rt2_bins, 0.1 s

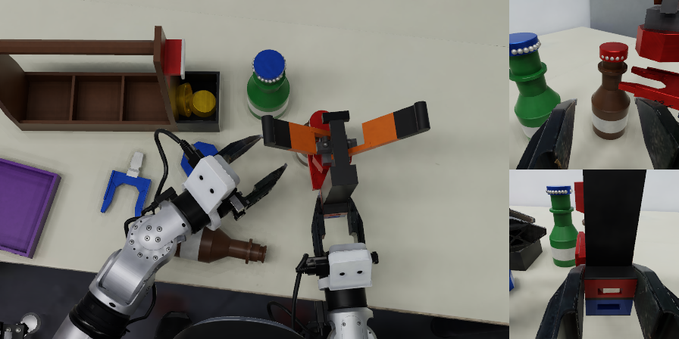R 273 -76 94, 98 20 -1, 20 -98 -1, 30. L 321 13 109, 71 -70 -11, -70 -71 0, 43. Camera 80 3 967, 25 3 -97, 11 -99 0

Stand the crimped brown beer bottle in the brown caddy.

0 126 118 130 128 128 128 255 130 122 123 133 134 121 119
